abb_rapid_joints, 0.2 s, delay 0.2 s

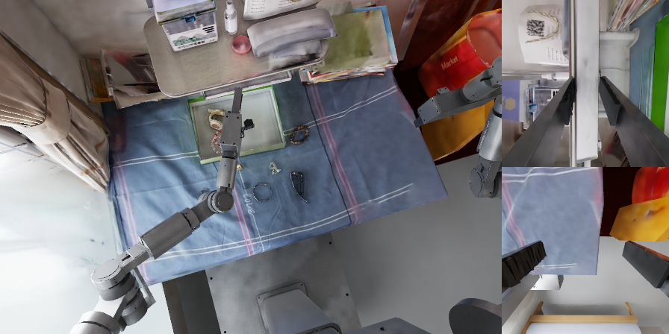R joints 121 -60 -71 -103 9 140 -9, 415 -528 201, 0 -1 -100, 3 -100 1, 96. L joints 51 90 -12 -43 70 49 -29, 621 -17 219, 92 -40 0, 0 0 -100, 27. Camera 225 65 1198, 19 -6 -98, -27 -96 0
T_ROB_R: MoveAbsJ [121.0,-60.5,-71.1,-102.9,9.2,140.5,-8.9], vmax, fine, tool0;
T_ROB_R: g_MoveTo 95.8;
T_ROB_L: MoveAbsJ [51.4,90.5,-12.0,-43.1,69.5,49.1,-29.3], vmax, fine, tool0;
T_ROB_L: g_MoveTo 27.4;

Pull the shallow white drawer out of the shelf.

T_ROB_L: MoveAbsJ [54.0,89.8,-12.7,-47.5,69.4,51.3,-25.8], vmax, fine, tool0;
T_ROB_L: g_MoveTo 21.5;
